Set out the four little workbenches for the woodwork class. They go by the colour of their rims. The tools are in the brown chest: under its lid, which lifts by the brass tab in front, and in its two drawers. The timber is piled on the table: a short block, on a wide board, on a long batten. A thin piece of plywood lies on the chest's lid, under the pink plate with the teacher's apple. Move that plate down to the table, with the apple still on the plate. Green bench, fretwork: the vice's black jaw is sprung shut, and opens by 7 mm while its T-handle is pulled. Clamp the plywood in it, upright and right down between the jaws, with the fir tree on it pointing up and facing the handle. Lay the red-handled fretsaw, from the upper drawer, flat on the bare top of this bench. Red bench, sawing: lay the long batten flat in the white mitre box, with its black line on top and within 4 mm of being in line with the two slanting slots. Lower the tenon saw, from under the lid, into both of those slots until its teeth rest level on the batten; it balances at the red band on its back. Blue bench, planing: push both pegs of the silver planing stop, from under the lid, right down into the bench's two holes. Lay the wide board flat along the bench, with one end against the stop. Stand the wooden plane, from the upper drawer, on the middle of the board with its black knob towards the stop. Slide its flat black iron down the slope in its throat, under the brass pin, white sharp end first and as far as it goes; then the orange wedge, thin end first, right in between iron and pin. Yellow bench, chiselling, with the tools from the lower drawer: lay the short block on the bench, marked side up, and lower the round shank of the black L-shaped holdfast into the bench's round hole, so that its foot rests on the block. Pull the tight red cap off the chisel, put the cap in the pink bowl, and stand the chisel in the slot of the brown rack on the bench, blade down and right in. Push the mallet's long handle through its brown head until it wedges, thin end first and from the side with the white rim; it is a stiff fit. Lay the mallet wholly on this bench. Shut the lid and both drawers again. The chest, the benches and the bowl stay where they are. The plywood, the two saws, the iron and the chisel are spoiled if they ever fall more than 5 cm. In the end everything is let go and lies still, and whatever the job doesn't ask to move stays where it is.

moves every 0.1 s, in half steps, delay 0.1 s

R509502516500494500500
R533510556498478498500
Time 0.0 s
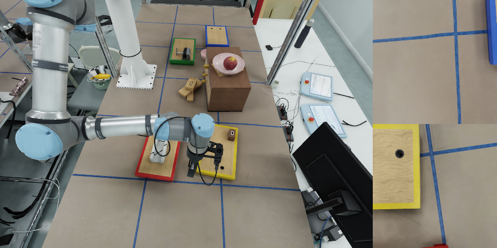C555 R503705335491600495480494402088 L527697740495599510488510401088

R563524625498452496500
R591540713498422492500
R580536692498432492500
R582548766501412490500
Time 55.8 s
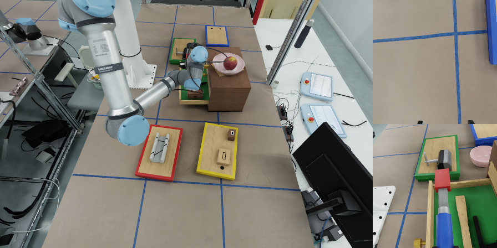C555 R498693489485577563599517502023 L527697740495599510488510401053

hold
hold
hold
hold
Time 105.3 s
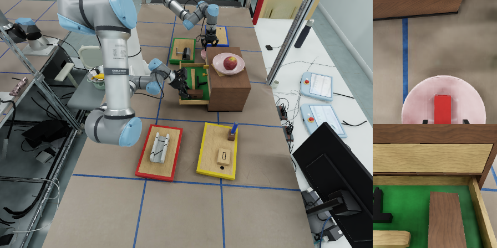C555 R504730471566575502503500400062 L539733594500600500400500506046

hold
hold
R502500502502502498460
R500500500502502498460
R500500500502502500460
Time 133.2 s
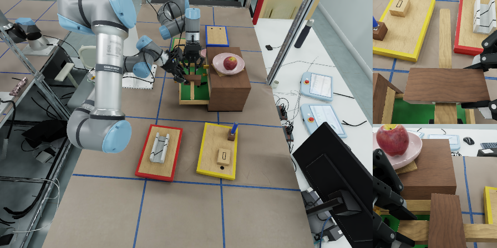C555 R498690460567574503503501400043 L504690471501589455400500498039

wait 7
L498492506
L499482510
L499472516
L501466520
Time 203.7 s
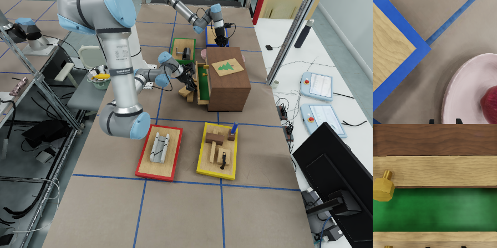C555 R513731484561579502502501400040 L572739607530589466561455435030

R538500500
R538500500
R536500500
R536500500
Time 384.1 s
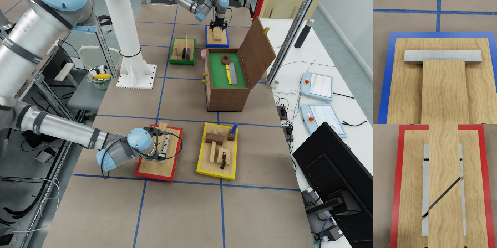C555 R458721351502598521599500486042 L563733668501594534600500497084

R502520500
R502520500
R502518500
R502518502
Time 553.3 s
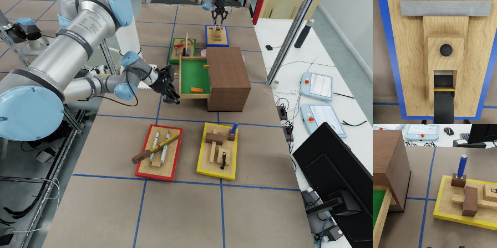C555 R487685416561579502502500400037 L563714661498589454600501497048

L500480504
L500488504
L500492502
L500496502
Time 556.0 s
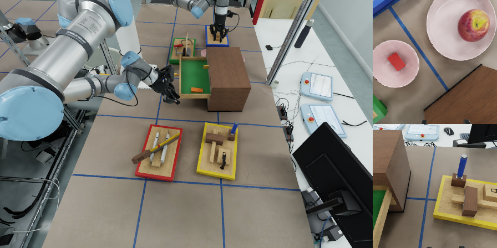C555 R487685416561579502502500400037 L549695566501599485578490438048

L340402354523556487500
L345402376521552489500
L361410401518548491500
L384424428514540493500
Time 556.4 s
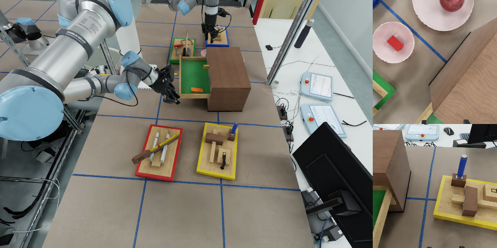C555 R487685416561579502502500400037 L531684548504600494561493421048

L413442451510530493500
L442462469506518496500
L465478480504510498500
L479488487502506500500
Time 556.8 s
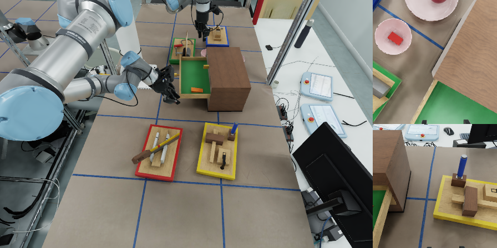C555 R487685416561579502502500400037 L520676542506600499550496414048

L488494493
L492498494
L494500494
L496500494
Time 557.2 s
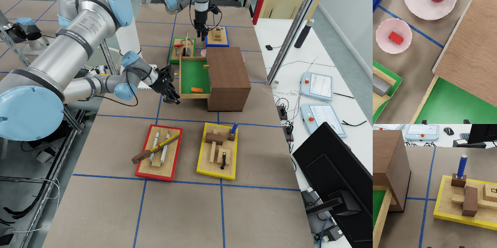C555 R487685416561579502502500400037 L518675541506600499549496413048

L498500496
hold
hold
L503508490502502498500
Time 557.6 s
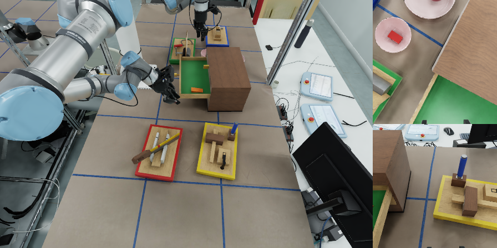C555 R487685416561579502502500400037 L518675540506600499548496413048

L510524459504508494500
L515546411505518490500
L516572355507528484500
L510594303511540479500
L495610262513548475500
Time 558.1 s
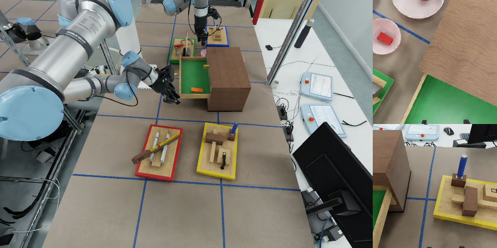C555 R487685416561579502502500400037 L519680531510600501542496410048

L492588304509538480500
L473592289509542478500
L454588282509544476500
L436588269509546474500
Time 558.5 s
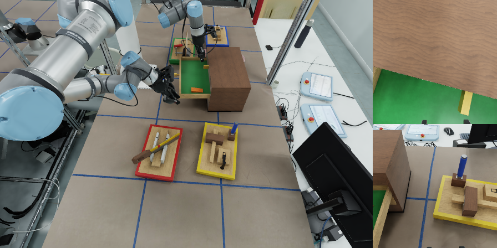C555 R487685416561579502502500400037 L518692505519598502525497403048

L444568319507536480500
L437558329507534480500
L438546355505528482500
L448536385503524486500
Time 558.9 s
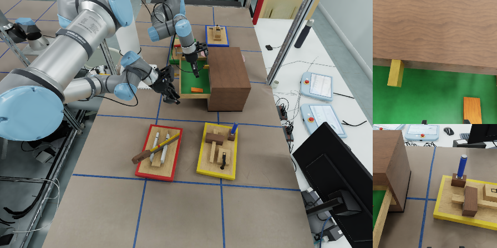C555 R487685416561579502502500400037 L511701481529596502508499400048

L462524420501516490500
L477514453502510494500
L489508477
L495504488
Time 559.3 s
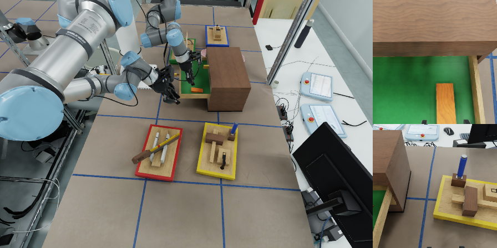C555 R487685416561579502502500400037 L506704470534594500501500400048

L498502494
hold
hold
hold
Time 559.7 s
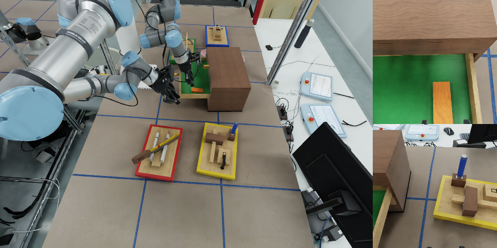C555 R487685416561579502502500400037 L505705469534594500500500400048

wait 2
L498508502
L496518500500498500500
L494528500
L492534500500496500500
L492538502
L496538504
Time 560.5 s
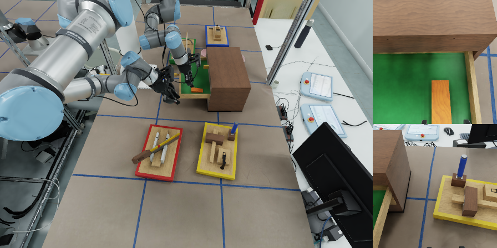C555 R487685416561579502502500400037 L505707468534594500500500400048

L500536504
L502534504
L504532504
L504526504
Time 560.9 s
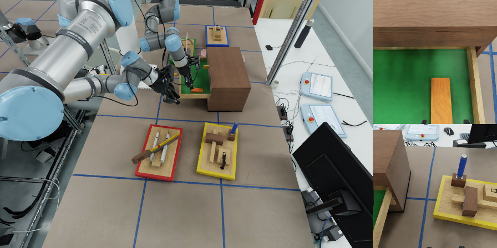C555 R487685416561579502502500400037 L504710468534594500501500400048

L504524506
L504522506
L504522506
L504520506
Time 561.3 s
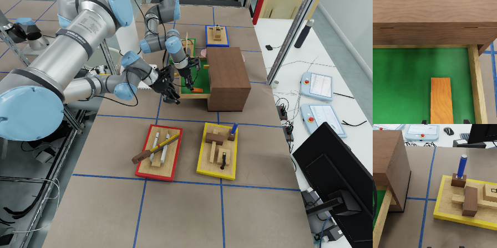C555 R487685416561579502502500400037 L505713468534594500501500400048

L506520506
L506518506
L506518506
L506516506
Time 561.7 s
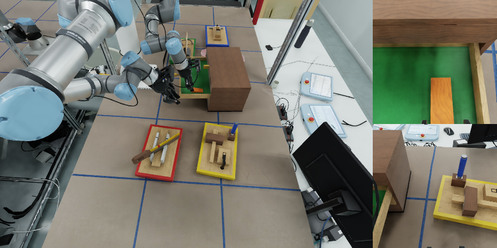C555 R487685416561579502502500400037 L505714468534594500501500400048

L506514506
L506512506
L506512506
L506512506
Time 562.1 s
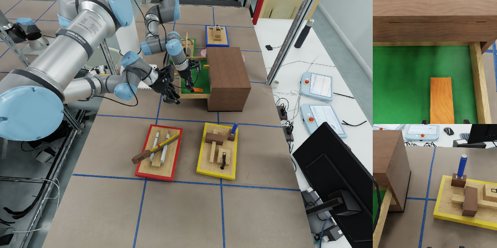C555 R487685416561579502502500400037 L505716468534594500501500400048

L506512506
L506512506
L506512506
L506512506
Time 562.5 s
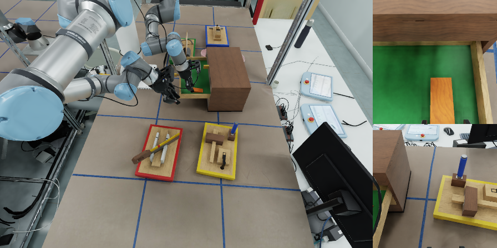C555 R487685416561579502502500400037 L506717468534594500501500400048

L506512506
L506512506
L506512506
L506510506
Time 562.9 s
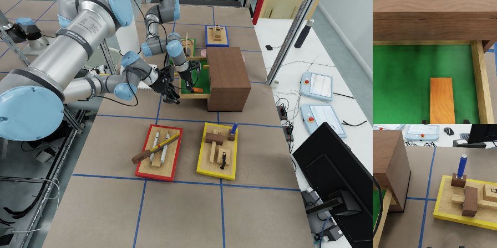C555 R487685416561579502502500400037 L506717468534594500501500400048

L506508506
L506506506
L504504506
L504504506
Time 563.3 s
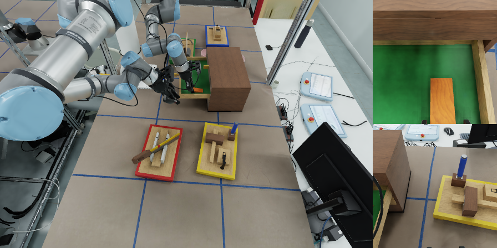C555 R487685416561579502502500400037 L506718468534594500501500400048

L502504504
L502502504
hold
hold
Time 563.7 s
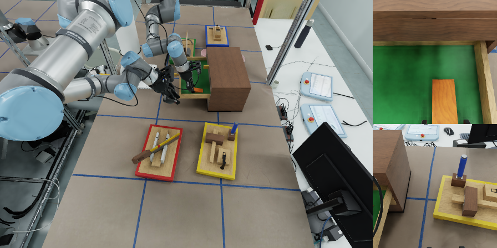C555 R487685416561579502502500400037 L507719469534594501501500400048

hold
hold
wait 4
L500500498500498500460
L500500498500498500460
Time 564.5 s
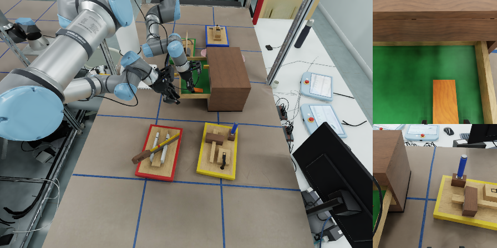C555 R487685416561579502502500400037 L507719469534594501501500400048

L500500498500498500460
hold
L500498498500500500466
L498498498500500500468
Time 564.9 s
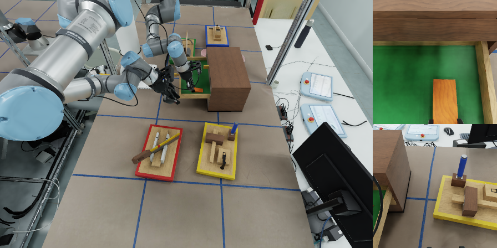C555 R487685416561579502502500400037 L507719469534594501502500400031

L498498498500500500468
L498500500500500500469
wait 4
L502492500
L504482500
L506472502
L508462502
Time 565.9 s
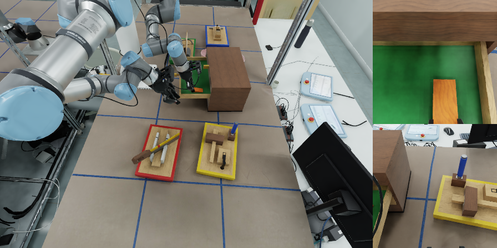C555 R487685416561579502502500400037 L507718469534594501502500400031

L508466500
L510460499
L510458499
L508464500
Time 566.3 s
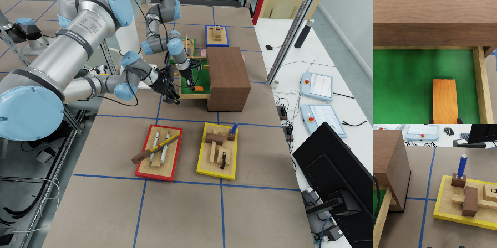C555 R487685416561579502502500400037 L507714469534594501502501400031

L510464499
L510464499
L508470500
L508478500
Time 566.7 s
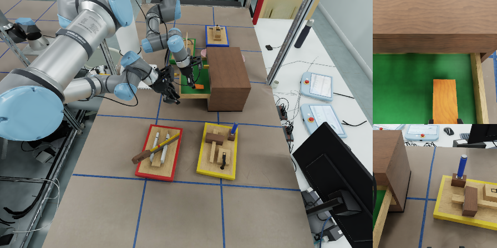C555 R487685416561579502502500400037 L507710469534594501502501400031

L506484500
L506490498
L504492498
L504494498
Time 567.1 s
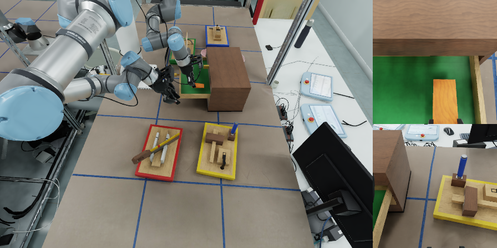C555 R487685416561579502502500400037 L508709469534594501502500400031

L504496500
L504498500
hold
hold
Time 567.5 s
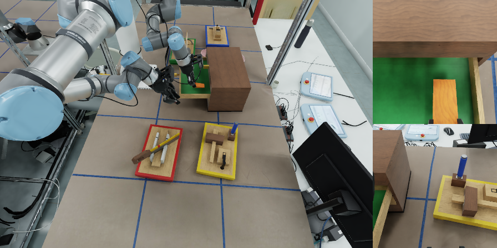C555 R487685416561579502502500400037 L508708469534594501502500400031

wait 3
L500496506
L507478522
L515450547500500502490
L522420583500500504490
L526392619
